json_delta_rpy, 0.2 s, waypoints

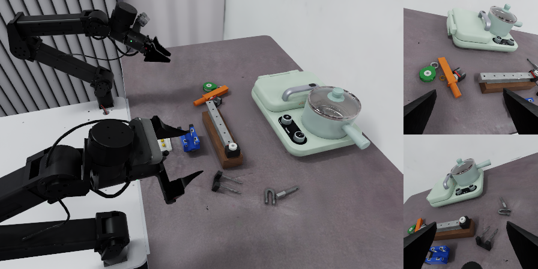R 210 -254 256, 91 26 -32, 11 -90 -42, 87. L 249 230 205, 82 -32 -47, -20 -94 29, 84. Camera 136 -619 687, 19 68 -71, 96 -27 -1

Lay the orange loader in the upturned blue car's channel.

{"right": {"position": {"x": 42.6, "y": -2.8, "z": -13.2}, "rotation": {"roll": -6.7, "pitch": 15.2, "yaw": -1.5}, "grip": 0.90}, "left": {"position": {"x": 46.7, "y": 3.0, "z": -26.4}, "rotation": {"roll": 9.2, "pitch": 16.2, "yaw": 2.9}, "grip": 0.80}}
